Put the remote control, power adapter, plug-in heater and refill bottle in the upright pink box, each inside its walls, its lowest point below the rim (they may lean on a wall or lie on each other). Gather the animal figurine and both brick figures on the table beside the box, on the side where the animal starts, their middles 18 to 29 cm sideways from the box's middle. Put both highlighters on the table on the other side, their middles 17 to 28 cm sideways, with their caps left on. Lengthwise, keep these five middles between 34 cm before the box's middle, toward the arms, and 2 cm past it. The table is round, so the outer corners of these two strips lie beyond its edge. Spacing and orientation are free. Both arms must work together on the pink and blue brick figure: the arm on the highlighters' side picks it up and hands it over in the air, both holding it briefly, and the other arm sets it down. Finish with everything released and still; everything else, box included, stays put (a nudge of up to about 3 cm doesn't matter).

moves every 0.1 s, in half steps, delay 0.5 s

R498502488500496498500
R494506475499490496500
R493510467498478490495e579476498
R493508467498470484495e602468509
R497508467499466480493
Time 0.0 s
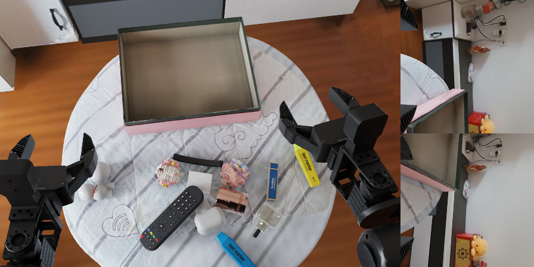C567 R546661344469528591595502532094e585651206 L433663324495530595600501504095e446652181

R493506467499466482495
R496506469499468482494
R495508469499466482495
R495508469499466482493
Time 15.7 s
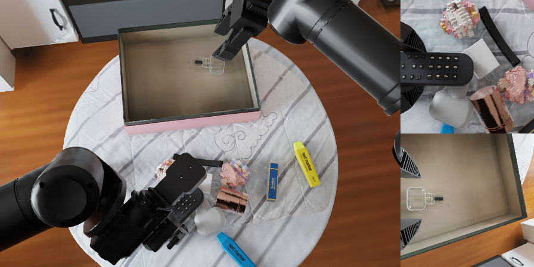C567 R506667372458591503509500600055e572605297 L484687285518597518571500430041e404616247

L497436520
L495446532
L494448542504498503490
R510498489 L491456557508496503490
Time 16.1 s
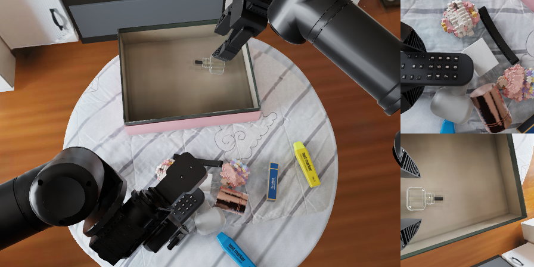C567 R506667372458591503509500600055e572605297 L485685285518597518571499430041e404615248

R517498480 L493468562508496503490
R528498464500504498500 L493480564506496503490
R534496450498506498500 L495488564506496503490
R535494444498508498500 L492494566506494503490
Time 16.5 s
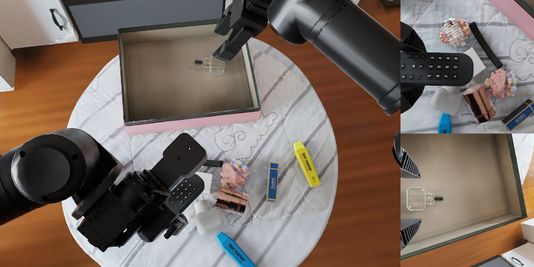C567 R506667372458591503509500600055e573605296 L484673288518597518571500430041e403608252

R534494446499510496500 L492494566506494501490e515478522
R532494446497510495500 L492494566506496501490e515474522
R534494446497510495500 L492494566506496503490
R538494447499512496500 L493496564506496503490
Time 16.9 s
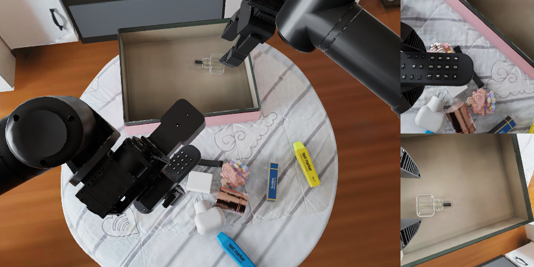C567 R511667367459591504511501599055e579607295 L482667300515596523573505432041e406604257

R536494447499512496500 L493496564506496503490
R536494447499510496495 L492494566506496503490
R536494447499510496495 L494494566506496503490e523472524
R536494447497512495495 L495494564504494503490e523466524
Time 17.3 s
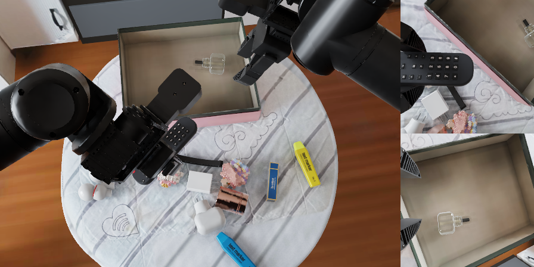C567 R518666356463593505519502598055e590610291 L481667314513595527575508435041e409600261

R534494446497512495500 L490494565505494505490
R530496446499510496500 L490496565506496503490
R534492446501514492500e553402508 L493496564506496503490
R530488434499518490500e546408505 L493494564506494503490
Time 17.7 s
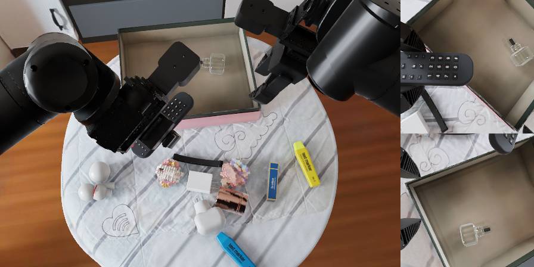C567 R526665346467594507528503596054e598611287 L479666326511595531577512437041e414599265

R532488418499520490500e545426497 L495494562506496503490e529470521
R526488405498522490500e536450491 L493496564506496503490e531468521
R519490398497524491500e534462489 L488496567505496505490
R507492396495524491500e528464490 L489504563506494503490
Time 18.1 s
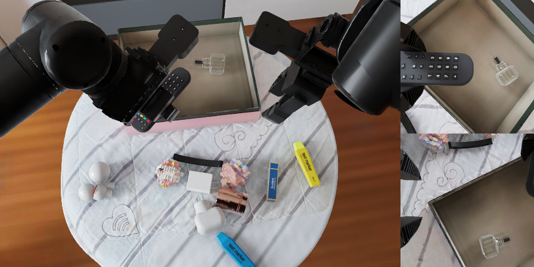C567 R532666336469595506533505594050e605608285 L478666340507593535578516440041e419594270

R501496399496524489500e523464493 L491510561506494503490
R494504406496522489495e514470498 L492526553504496503490
R488512415496520489495 L495536550504496503490
R484518429495512491500 L493546535
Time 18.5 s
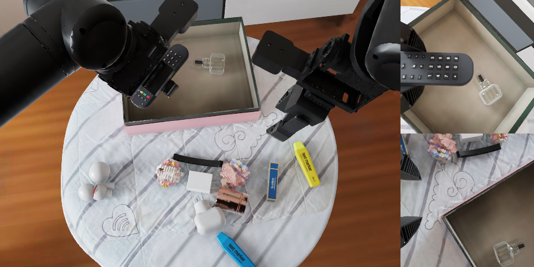C567 R534666327474596508540503592050e610600285 L476665352505592538579520443041e426590274

R479514438497510493500 L497552522
R477514438497510493500 L496548512
R475514438497510493500 L499544506
R475514438495510495500 L500538502
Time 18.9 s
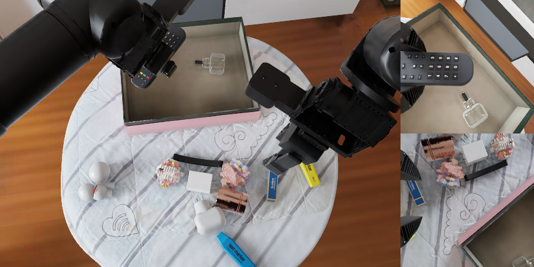C567 R532666310479597509553503585048e613595284 L475668365502591542581523446041e434589277

R475516436495510495500 L500534498
R475516436497510495500 L500526498
R475514434497510495500 L500520500
R477514436497510495500e474504514 L502512500500500500518
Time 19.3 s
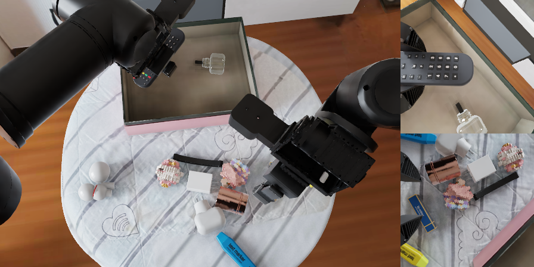C567 R528669298485598509561502579045e611596285 L474677369501590543581524447041e440593278

R477512440497508495500e469498518 L502506500500500500518
R483510451497506495500 L502502500500500500516
R484510457496504497500 L500500498500500500507
R487508464e476492515 L500492498
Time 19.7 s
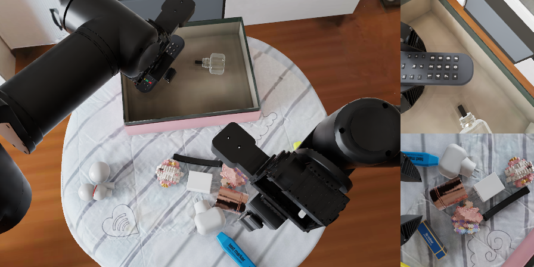C567 R522672286490599509568501574045e608599287 L474683370501591542581524447041e441595278

R489506466500500498500e475482519 L500486500
R493502481 L500462502
R494502483 L500450500
R497502491 L501448504e490486501
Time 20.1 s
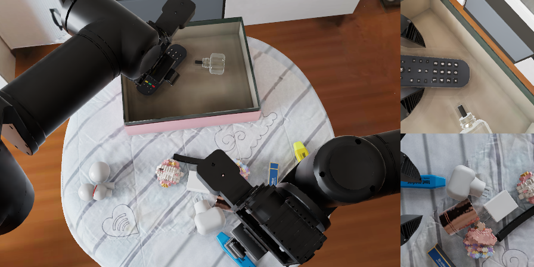C567 R518674276493600507572500569045e602601290 L474684370501590543581524446057e442596278

R499502492e490468513 L502470502e496498499
R499502496e490458515 L504478499
L501480496
L500476500
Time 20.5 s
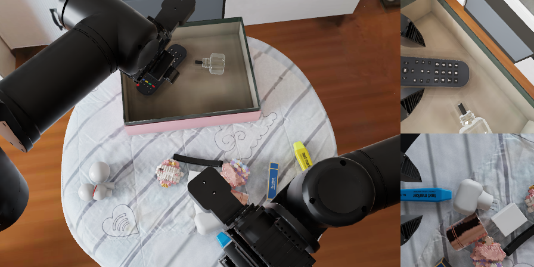C567 R516675270494600507573499568045e598599292 L474680369501591542581524446058e440594278

L500480500
Re493470509 L500484500
Re490464511 L500484502
R504498503 L500484500
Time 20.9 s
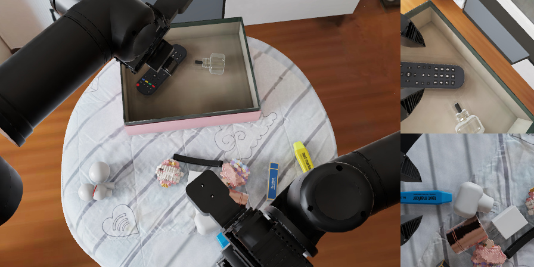C567 R515675270494600507573499568045e596596294 L474673369501591542581524446058e439592278

L502484500
L500490500
Re497484504 L500494500
Re497484504
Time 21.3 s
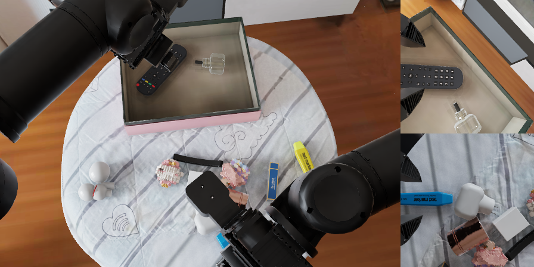C567 R515675269494600507573500568045e595593295 L474669369501590543581524446058e438590278

hold
hold
hold
hold
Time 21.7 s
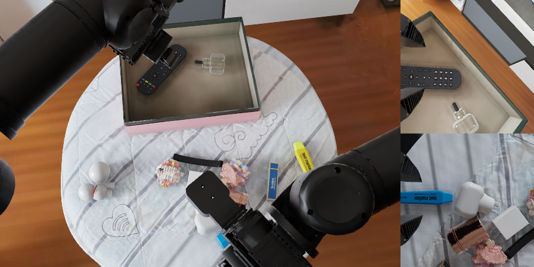C567 R516675269494600507573500568045e594591295 L474667370501590543581524446058e438589278

R500510500
R500518498
R500530498498502500500
R500534498
R502524500
R502520500e493498503
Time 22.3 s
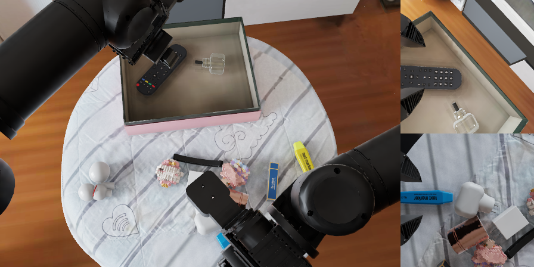C567 R516675269494600507573499569045e594589296 L474667369501590543581524447058e438589278

R500522502e491498503
R504518503
R502516502
R500516500
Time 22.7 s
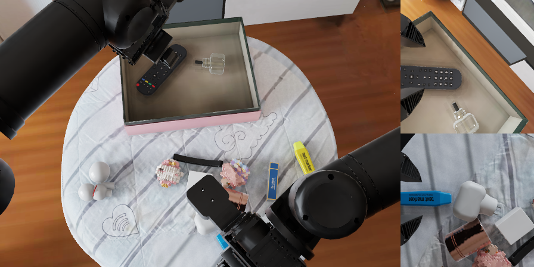C567 R516681269494600506573500568045e593592296 L474667369501590543581524447058e438589278

R500516500
R500510500
R502510502
R500512502
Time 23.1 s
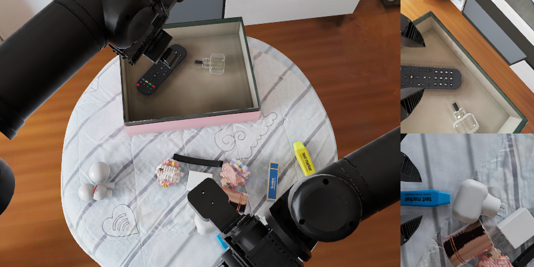C567 R516684269494600506573500568045e592592296 L474667369501590543581524447058e438589278

R502510500500500500460
R500504500500500500460
R500502502500502500465
R503502505500502500480
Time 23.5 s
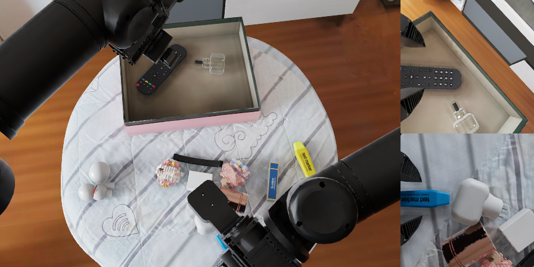C567 R516686269494600506573500568045e591594296 L474667369501590543581524447058e438589278

R504502503500502500480
R504502503502500498480
R502502502e495494503
hold
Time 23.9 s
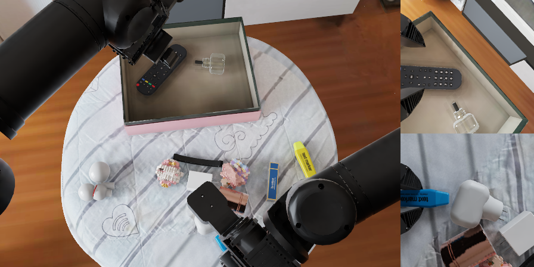C567 R515687268493600506573501568022e591594296 L474667369501590543581524447058e438589278

hold
hold
hold
hold
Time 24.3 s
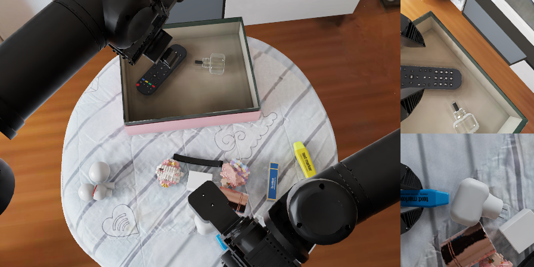C567 R515687269494600507573500568022e591594296 L474667369501590543581524447058e438589278

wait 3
R502492500
R502482500
R501454504
R501432508
R498430512
R503434523
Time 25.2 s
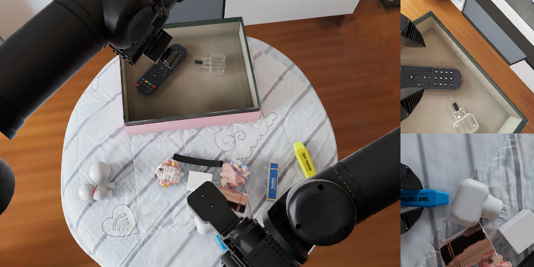C567 R515687269494600507573500568022e591593296 L474667369501590543581524447058e438589278

R509436536
R505454533502498502490
R510470540
R519474551502496500490
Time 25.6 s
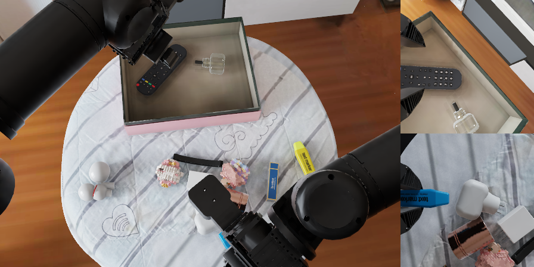C567 R516678269495600506573500568022e593588296 L474667369501590543581524447058e438589278

R521480566502496500490
R523488566502496502490
R524496568502498500490 L503488492
R525500566502498500490 L506474485
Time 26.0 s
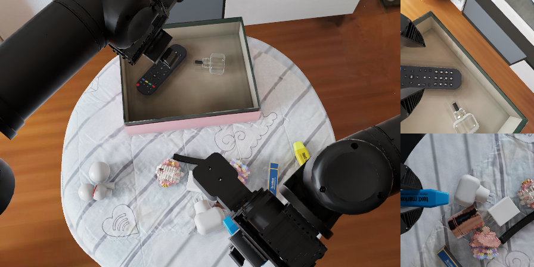C567 R518668274494600506572500569022e598580295 L474667369501590543581524447058e438589278

R525500566502496500490 L513474468500496498500
R527500565 L519482450500492498500
R527500567502496500490 L525500439497488495500
R527500567 L527506439497484493500e471526488
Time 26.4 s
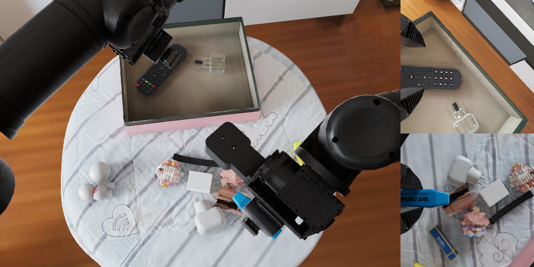C567 R523665285494600505569501572022e603576292 L474666369501591542581524447058e438589278

R524498568502498500490 L523512439495482493505e470524485
R525500566500496500490 L517514442497482495505
R525500566 L521516440497482493506
R525500564502496500490e500512502 L523516439497482493500
